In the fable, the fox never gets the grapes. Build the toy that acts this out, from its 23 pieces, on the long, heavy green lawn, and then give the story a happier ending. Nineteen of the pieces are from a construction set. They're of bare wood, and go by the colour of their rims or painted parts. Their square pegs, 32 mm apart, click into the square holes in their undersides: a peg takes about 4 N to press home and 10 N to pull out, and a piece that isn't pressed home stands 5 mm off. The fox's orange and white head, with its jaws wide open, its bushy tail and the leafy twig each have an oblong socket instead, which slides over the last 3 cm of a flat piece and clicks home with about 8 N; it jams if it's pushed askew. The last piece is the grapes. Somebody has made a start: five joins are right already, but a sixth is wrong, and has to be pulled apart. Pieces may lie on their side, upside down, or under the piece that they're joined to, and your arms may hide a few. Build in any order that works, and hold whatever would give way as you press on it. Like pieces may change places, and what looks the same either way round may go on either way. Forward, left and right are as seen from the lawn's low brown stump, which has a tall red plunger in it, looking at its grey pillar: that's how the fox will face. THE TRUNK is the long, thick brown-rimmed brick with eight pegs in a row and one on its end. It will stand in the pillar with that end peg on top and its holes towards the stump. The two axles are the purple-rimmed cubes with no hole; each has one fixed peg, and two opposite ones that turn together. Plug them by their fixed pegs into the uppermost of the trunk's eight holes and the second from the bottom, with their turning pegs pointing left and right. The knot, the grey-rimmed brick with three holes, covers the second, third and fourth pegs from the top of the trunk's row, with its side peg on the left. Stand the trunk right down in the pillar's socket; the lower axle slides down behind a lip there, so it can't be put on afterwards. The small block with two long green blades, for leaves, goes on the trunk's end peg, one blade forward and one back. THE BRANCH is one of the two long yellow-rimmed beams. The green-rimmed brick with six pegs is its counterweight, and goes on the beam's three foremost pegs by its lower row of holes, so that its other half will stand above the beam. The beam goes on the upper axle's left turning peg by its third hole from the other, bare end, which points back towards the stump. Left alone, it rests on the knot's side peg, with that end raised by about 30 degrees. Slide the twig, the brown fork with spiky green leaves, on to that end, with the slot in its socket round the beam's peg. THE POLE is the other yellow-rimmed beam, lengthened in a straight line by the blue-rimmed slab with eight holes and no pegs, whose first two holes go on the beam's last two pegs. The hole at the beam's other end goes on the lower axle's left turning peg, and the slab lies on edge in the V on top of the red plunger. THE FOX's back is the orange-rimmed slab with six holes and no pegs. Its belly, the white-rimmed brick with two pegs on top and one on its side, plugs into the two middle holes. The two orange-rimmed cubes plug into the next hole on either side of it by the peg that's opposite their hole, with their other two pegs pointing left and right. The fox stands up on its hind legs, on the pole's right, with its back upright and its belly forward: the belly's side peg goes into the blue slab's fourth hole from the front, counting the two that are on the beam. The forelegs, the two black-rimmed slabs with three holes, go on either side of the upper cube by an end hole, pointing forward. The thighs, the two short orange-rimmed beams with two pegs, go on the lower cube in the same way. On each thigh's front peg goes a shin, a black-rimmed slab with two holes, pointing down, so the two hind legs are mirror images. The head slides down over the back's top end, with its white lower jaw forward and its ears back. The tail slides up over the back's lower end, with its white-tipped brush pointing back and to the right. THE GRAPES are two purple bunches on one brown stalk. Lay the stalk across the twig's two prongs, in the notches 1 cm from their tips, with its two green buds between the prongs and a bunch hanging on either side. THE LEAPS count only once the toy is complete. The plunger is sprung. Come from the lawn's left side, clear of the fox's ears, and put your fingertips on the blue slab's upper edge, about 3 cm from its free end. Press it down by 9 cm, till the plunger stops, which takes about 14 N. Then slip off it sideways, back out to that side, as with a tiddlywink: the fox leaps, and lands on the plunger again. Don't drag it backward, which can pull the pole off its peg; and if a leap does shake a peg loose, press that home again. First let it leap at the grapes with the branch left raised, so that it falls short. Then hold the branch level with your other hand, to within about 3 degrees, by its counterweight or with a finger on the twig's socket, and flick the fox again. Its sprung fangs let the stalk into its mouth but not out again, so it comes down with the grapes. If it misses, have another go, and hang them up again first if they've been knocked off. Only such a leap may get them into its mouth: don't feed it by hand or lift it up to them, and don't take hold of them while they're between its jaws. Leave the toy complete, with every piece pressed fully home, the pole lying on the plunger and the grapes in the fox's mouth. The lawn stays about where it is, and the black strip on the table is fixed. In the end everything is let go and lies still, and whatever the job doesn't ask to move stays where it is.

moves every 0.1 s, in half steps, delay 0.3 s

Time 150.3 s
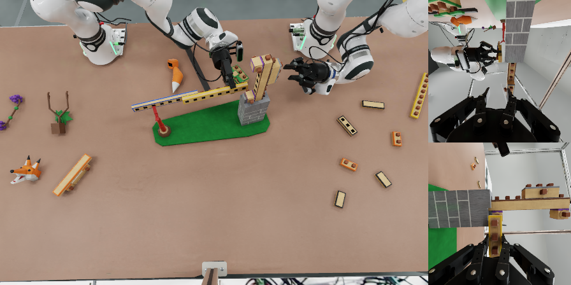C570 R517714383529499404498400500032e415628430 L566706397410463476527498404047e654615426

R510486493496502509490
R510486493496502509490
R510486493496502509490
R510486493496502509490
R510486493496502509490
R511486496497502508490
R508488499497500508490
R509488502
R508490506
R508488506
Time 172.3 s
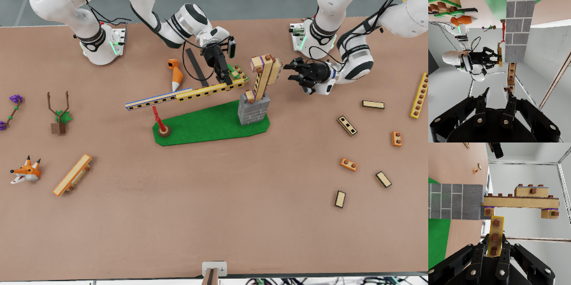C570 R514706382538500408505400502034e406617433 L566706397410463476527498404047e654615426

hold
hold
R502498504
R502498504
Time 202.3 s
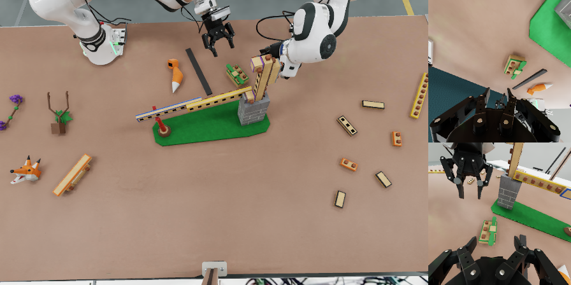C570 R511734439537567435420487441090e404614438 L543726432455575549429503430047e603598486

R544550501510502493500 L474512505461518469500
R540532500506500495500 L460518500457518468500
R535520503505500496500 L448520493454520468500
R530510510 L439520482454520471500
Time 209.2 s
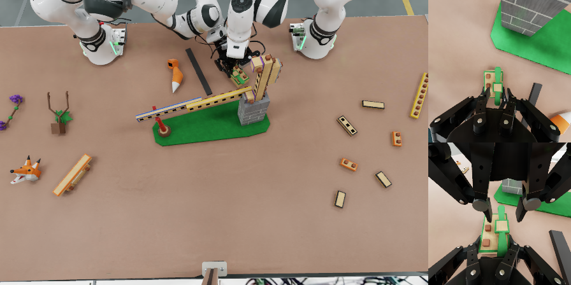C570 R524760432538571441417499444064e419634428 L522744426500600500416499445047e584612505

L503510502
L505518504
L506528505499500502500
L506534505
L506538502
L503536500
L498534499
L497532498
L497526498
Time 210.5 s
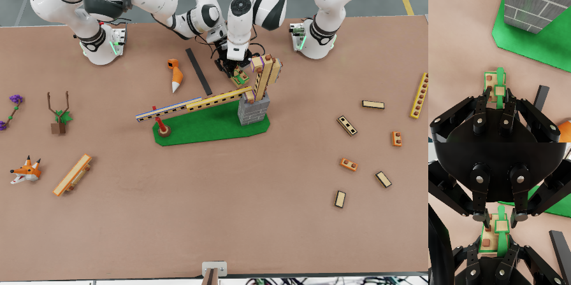C570 R524760432538571441417499444064e419634428 L523750427501600499416500445047e582613504

L494514495
L494512495
L494512495
L494512495
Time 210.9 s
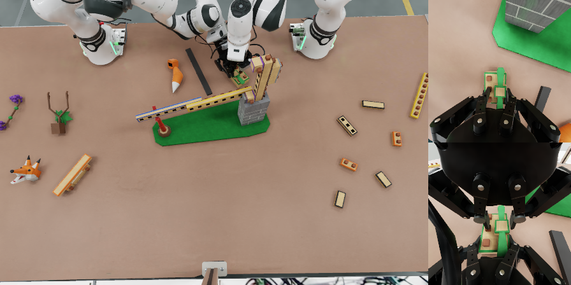C570 R524760432538571441417499444064e419634428 L523751428502600499417501445047e581614504

L494512495
L494512495
L496512495
L498508496
L500504497
hold
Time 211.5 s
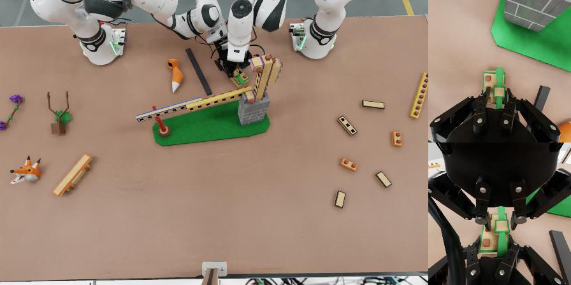C570 R524760432538571441417499444064e419634428 L523752428500600499417500445047e580614504

hold
hold
L498502499498500499460
L498502499498500499460
L498502499498500499460
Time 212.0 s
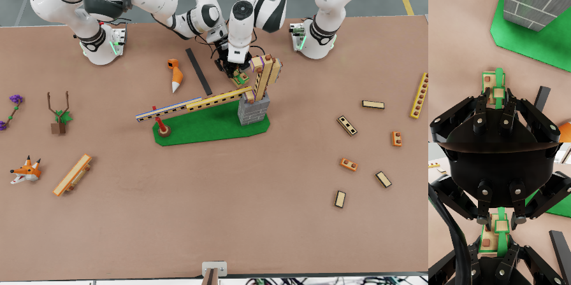C570 R524760432538571441417499444064e419634428 L523753427499600500416499445047e580614503

L502504501498500499470
L502504501498500499470
L502504501498500499470
L502504501
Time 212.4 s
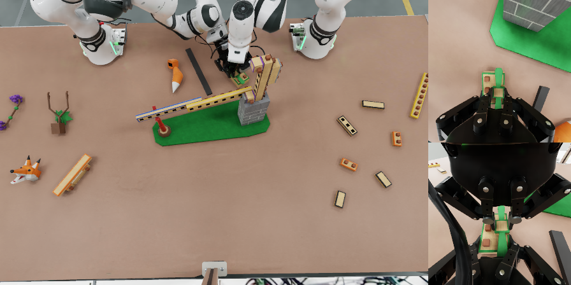C570 R524760432538571441417499444064e419634428 L522752427499600500417499445030e580614503

L502504501
L502504501
L502504501
L502504501
L502504501
L502504501
L502504501
L502504501
L502504501
L502504501
L502504501
L502504501
L502504501
L502504501
L502504501
L502504501
R500504500 L502502501
R500508500 L502498501
R500512500 L502494501
R500516500 L502488501
R500518500 L502482501
R499520502 L502478501
R500520500 L502470501
R500522500 L502464501
R499522502 L503458502
R499526504 L502452504
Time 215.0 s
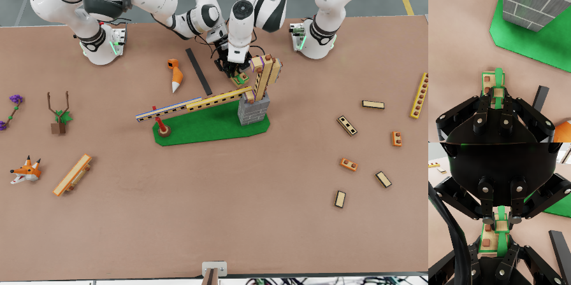C570 R523760432538571441417499444064e419634428 L522752427498600499417498445030e580614504

R498530506 L501450506
R500532507 L502448507
R508520509 L510456507502498494490
R510518510 L508460509502498494490
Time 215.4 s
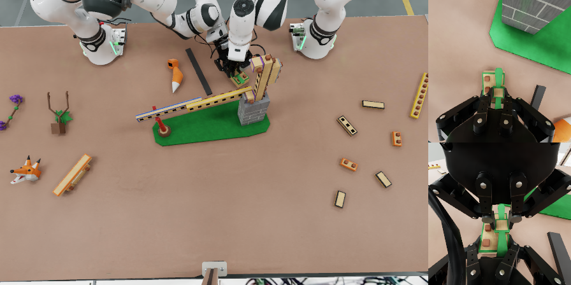C570 R523760431538570440417498444064e418633429 L522749426497600498416497445030e582614505

R510516510 L508466509502496494490
R508512509 L508466509504496495490
R510506510 L508464509504496495490
R510504510 L508464506502496494490
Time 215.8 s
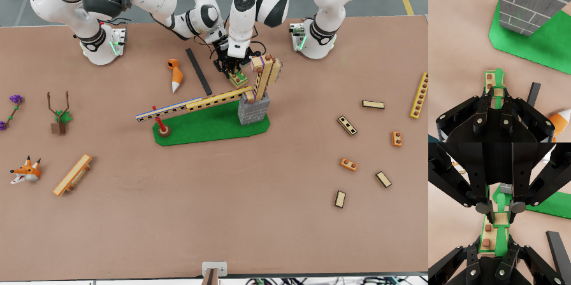C570 R522760431538570440417497444064e418633428 L522745426497600497416496446030e584613507

R508500509 L508466506502496494490
R510500510 L508472506502496494490
R511500508 L507478508502496494490
R512500507 L508480509502496494490
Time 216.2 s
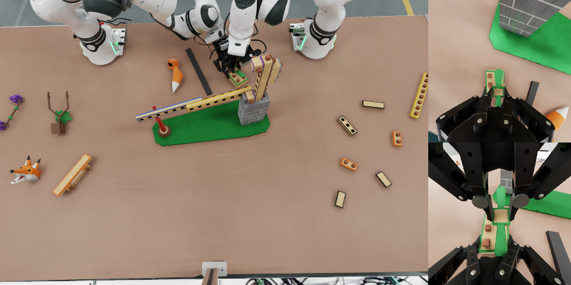C570 R522760431538570440417497444064e418633428 L522742426497600498416496446030e586612507

R512500507 L508482509502496494490
R512500507 L508482509502496494490
R512500507 L508482509502496494490
R512500507 L508482509502496494490
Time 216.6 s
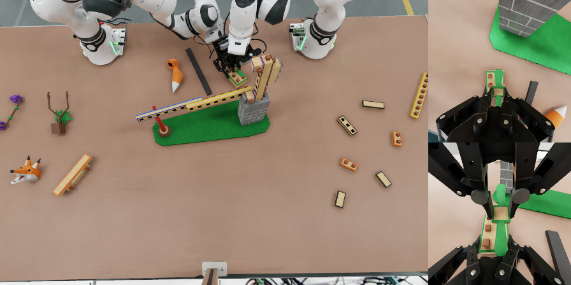C570 R522760431538571440417497444064e418633429 L521741426497600498416496447030e587612508

R512500507 L508486506502496494490
R512500507 L506494502
R512500507 L507498498
R512500507 L505498496
R512500507 L505498496
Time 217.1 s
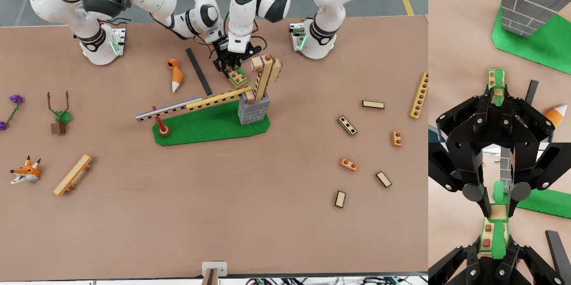C570 R522760431538571440417497444064e418633428 L522739427498600498416497446030e588612508

R512500504 L506498495
R510500503 L505498494
R510500503 L505496494
R509500502 L502496494
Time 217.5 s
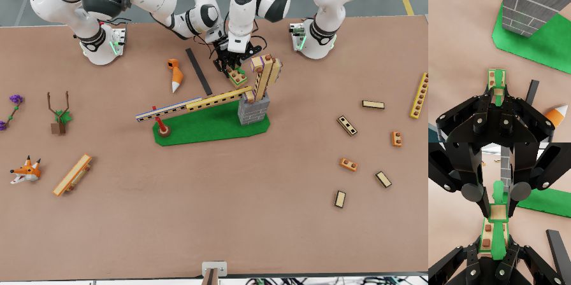C570 R522760432538571441417498444064e418633428 L522739428498600499416498445030e588612509

R507500500 L502496494
R506500499 L500496493
R506498499 L500496493
R506498499 L500496493
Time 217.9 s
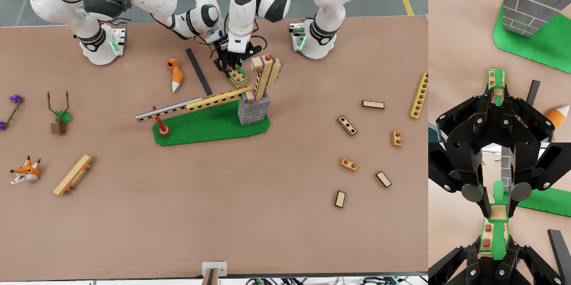C570 R523760432538571441417499445064e418634428 L523740428499600499416499446030e588612509

R506500499 L500496493
R504500501 L500496493
R503500500 L499496492
L498496493
L496498495
L496498495
R502500501499500502518 L494482495
R502500501499500502518 L490468493500498503490
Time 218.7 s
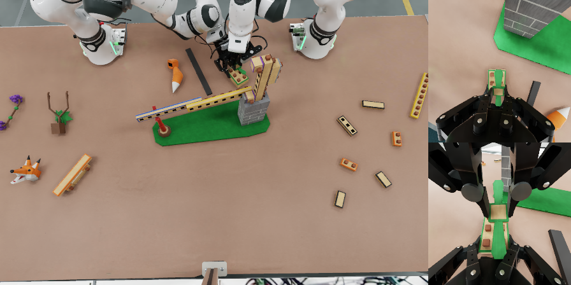C570 R523760432538572441416499445064e418634428 L523739428500600499416499445030e588612508

R493486512499500502518 L480440490501492506490
R485472524499500502512 L467420491501488508490
R479474522 L476436495501492506490
R461454526 L473426490500486507490
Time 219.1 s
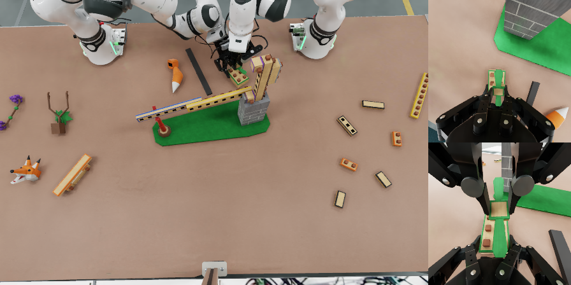C570 R524760432538572441416500445076e418634428 L523737427499600499417498444030e589611509

R442432531494500505500 L470412483500478510490
R406408515490504517480 L468388473502472511490
R376390495485508526480 L465372467502468514490
R391408476483506522481 L481410476501476508490
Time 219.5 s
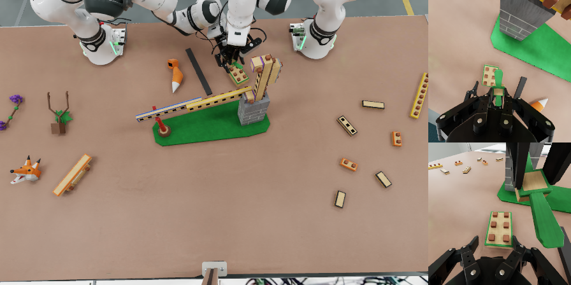C570 R524758438539573444416502445082e418632429 L517725425492600499422494438030e593610509

R379412452482506527500 L488412473502474507490
R363420436484510535500 L493406470504470508490
R360428433486510539500 L497402463504468508490
R371428436488510536500 L503404460504470508490
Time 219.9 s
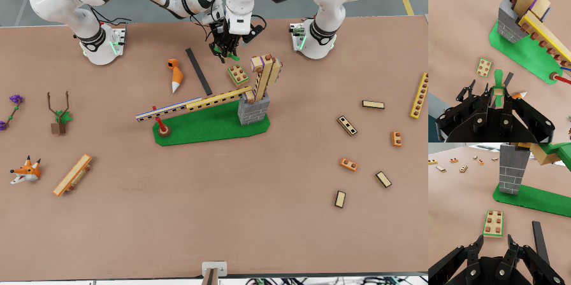C570 R515746442530576442415494448062e412623433 L510707420484599499433488426030e595610511

R377432441488510533500 L507414460505472506490
R403448453489506524500 L510446470505480504490
R405450454490506523500 L515450466506480502490
R399450455494508525500 L519448462506476502490
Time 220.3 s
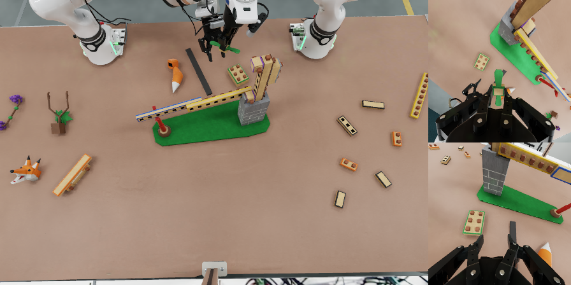C570 R500737436513579440414478453062e403613436 L509691415478598498447486416030e596611512

R391444449494510528500 L523436452506472502490
R409450452490508523500 L520450460504480501490e494494485
R410452453492506521500 L524450458506478502490e493492482
R406454455493508522500 L528448456508476503490
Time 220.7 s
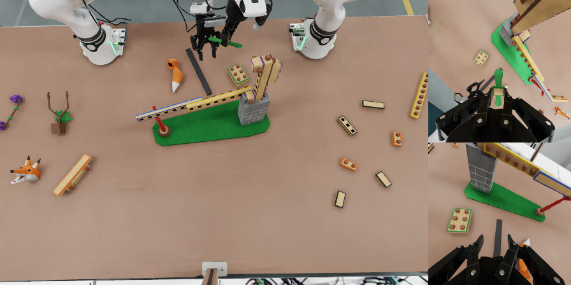C570 R490731432501580440416469456062e396607440 L509681411474597497458486410030e596610511

R399452455495508524500 L534440448509472504490
R400454450495508524500 L540438440509468504490
R403456450494508521500 L542438437510466503490
R410462453494508518500 L543444439510468503490
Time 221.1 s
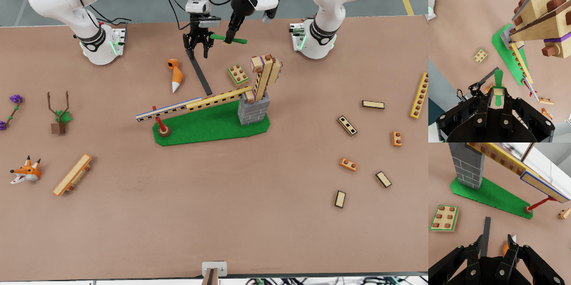C570 R481726428491581443417461459062e389602446 L512671406472596495471487405030e596609510

R410468453497508518500 L547448437510468503490
R407472451497508518500 L549452437513468502490
R410476450497508518500 L549456437513470502490
R402478444500510517500 L548462439513470502490
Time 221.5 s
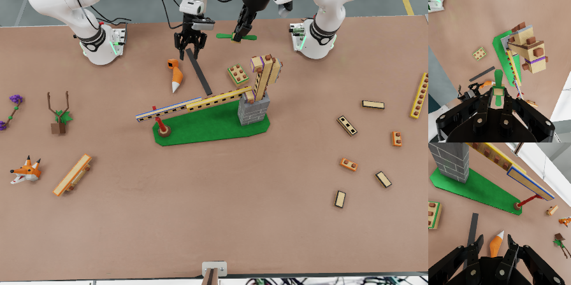C570 R470721424480582446420455461062e384599455 L518660398469595493489489401030e594608508

R395482444504512518500 L548468439515472504490
R387482441507514518500 L547472440515472504490
R410482450503510512500 L535482453513482502490
R407480453503512512500 L532492457513484502490
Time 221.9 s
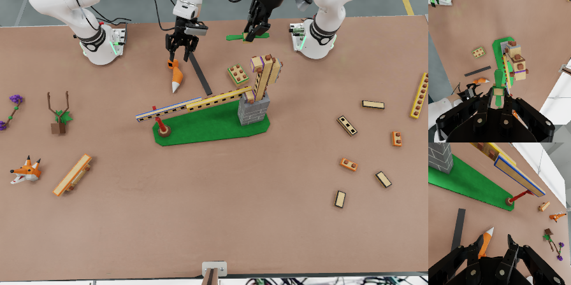C570 R460720420470582451423449462062e380597464 L526652390469595490507492401030e592608505

R403482456506512512500 L530500460513486502490
R390482453509514514500 L534502458513484502490
R405480459506512512500 L528506466512488501490
R403480463507512510500 L520516473509492502490
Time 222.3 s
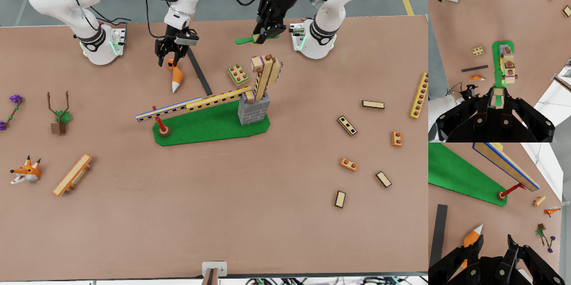C570 R449719414461582458424446464062e377596469 L531648384469594490520496402030e592607501

R399480465510512510500 L513528480507496500490
R386478462513514510500 L512538481507498500490
R404478468510512507500 L510538483507500500490
R402478467510512507500 L508536483
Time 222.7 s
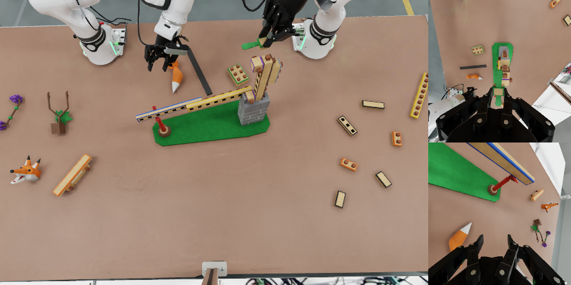C570 R438719409455583467425445464062e376596472 L535647380469594490527498404030e591606499

R398480469511514506500 L505530484
R388480466514516505500 L503526482
R405482474510514503500 L502524481
R403482473512514501500 L502524481
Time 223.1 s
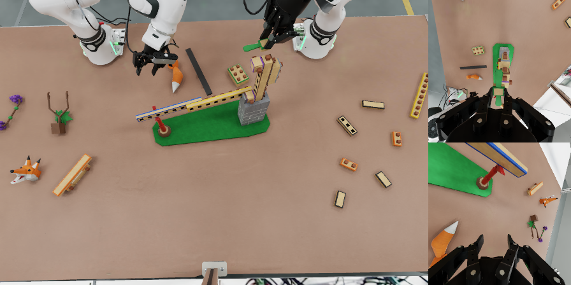C570 R427718404451584476424445464062e374596473 L536649380469595491528500404030e591606499

R401482476513514500500 L502524481
R390480473516514499500 L502524481
R407482481513512500500 L502524481
R404482481512512497500 L502522484
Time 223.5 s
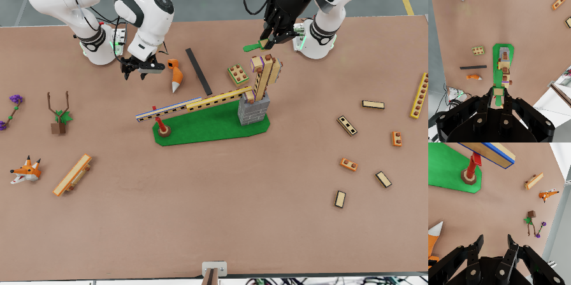C570 R416718399449585486423447465062e372595474 L536649380469595491528500404030e591606499

R403484483514514495500 L501516486
R393482480515516494500 L500508493
R411484486511514496500 L501502496
R410484487510514493500
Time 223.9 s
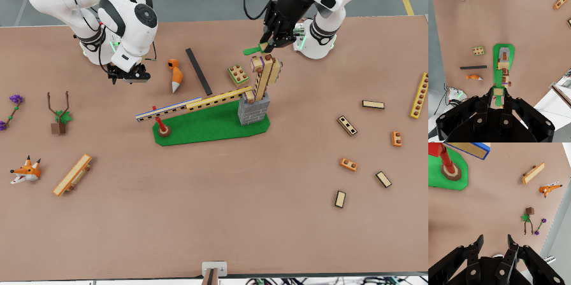C570 R405717394449586495420450466062e371595473 L536651379469595493529502404030e591605497

R408486489512514491500
R399486485513514490500
R414486491510512490500
R414492491508512489500
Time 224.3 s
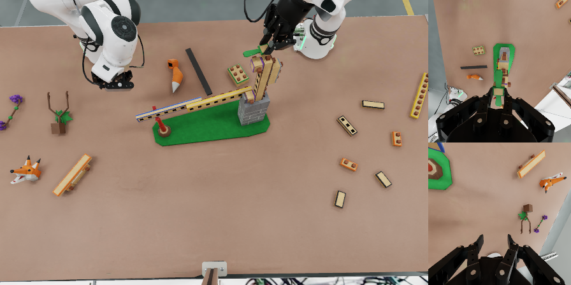C570 R394717389451587504417455468062e369595472 L536652378468595494529503404030e592604496

R414498491508512486500
R408502486509514484500
R426504489506512485500
R427514488506512485500
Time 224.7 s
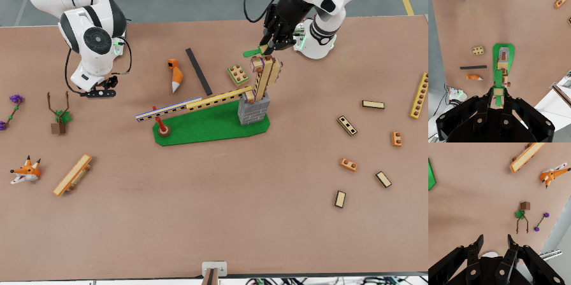C570 R382716384455589512413460471062e368595471 L536652378468595493528502404030e592604496

R428526486506512482500
R422536481507512480500
R437532488505510484500
R434536485505510484500
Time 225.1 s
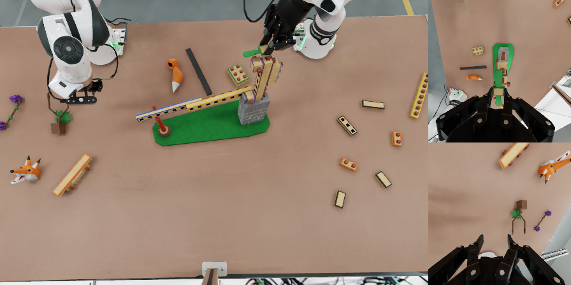C570 R370716381461591518409466474062e366594469 L536652378468595493527502404030e592604496

R433538483503512482500
R425540477503512480500
R439532482503510482500
R437532481503510482500
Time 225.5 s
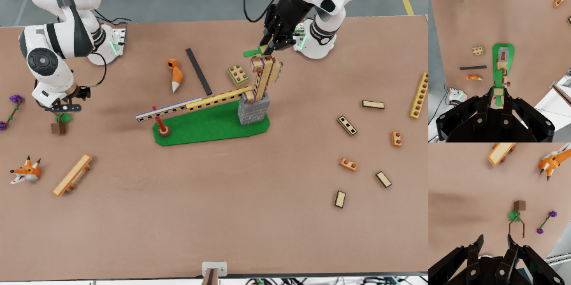C570 R360721377469593521406473478062e365594464 L536652378468595493527502404030e592604496

R436534475500510483500
R429540472500512480500
R441532479500510483500
R437534478498510483500
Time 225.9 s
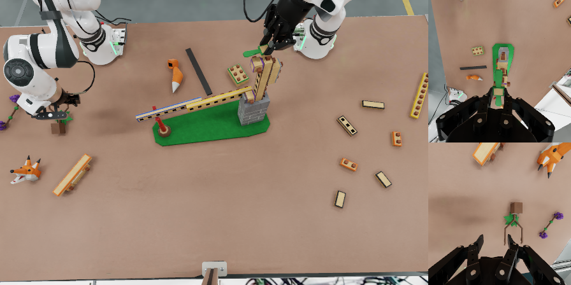C570 R350726374477594523403481483062e362594457 L536652378468595493527502404030e592604496

R436538475496510482500
R430540473494510481500
R443530480496508485500
R448532483497508488500
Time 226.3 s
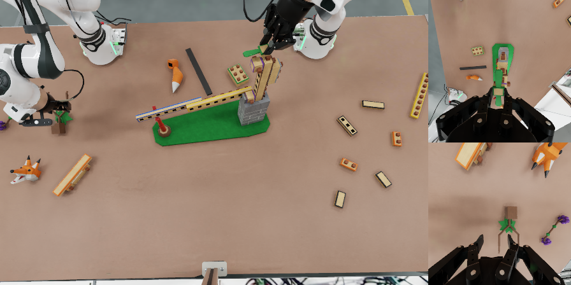C570 R341731369485596523402488487062e359595450 L536652378469595492527501404030e592605496

R458532486497506488500
R464532488496506489500
R466530492497506490500
R471522496498504493500
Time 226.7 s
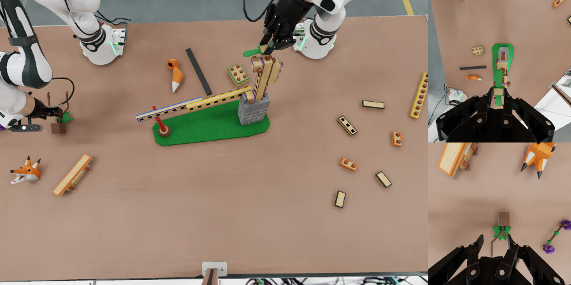C570 R332736366492597522401494491062e356597444 L536652378469595492527501404030e592605496

R478520499498504493500
R486518502499502494500
R488518506
R488518506
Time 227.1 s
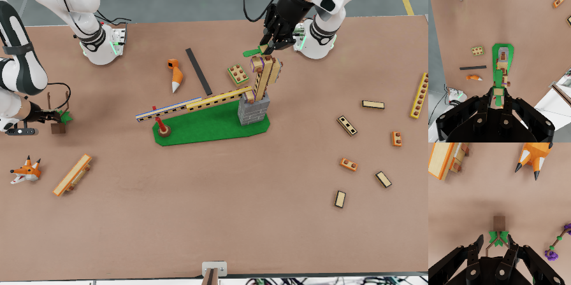C570 R328741364496598521400497494062e353598439 L536652378469595492527501404030e592605496

R488518506
R487518508498502496500
R488512506
R490506507
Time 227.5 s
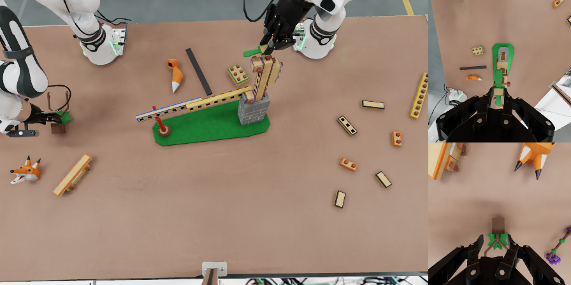C570 R327744364497598521400498494062e353599437 L536652378469595493527501404030e592605496

R490502507
R490498507
R491498506
R492498507
